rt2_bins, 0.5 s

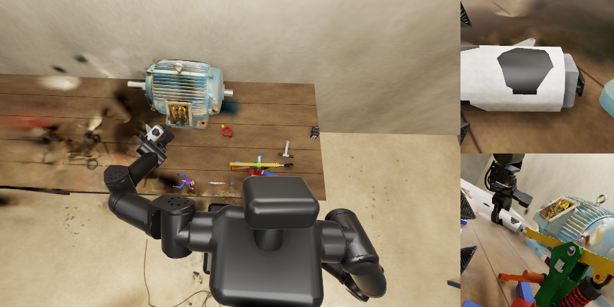R 152 -37 112, 60 80 -9, 38 -37 -85, 27. L 432 618 44, 50 56 -66, -36 -56 -75, 91. Camera 50 92 1179, 29 2 -96, 8 -100 0

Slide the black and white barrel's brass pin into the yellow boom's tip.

0 128 128 128 128 128 128 185 131 130 126 128 128 129 149
